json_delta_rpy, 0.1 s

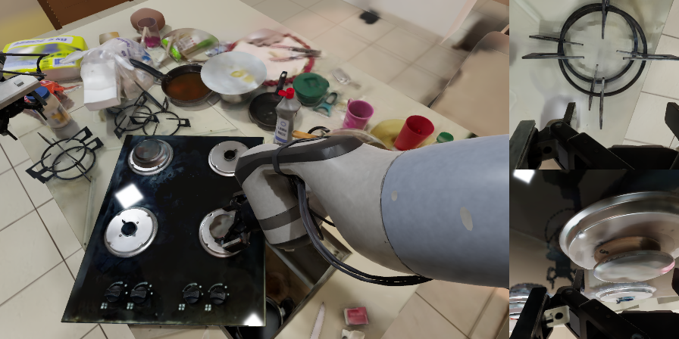R 410 94 88, 4 70 -71, -99 10 5, 88. L 656 663 156, -3 0 -100, -85 52 3, 88. Camera 150 0 764, 54 2 -84, 4 -100 0

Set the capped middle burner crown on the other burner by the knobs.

{"right": {"position": {"x": -2.8, "y": -3.0, "z": 13.7}}}
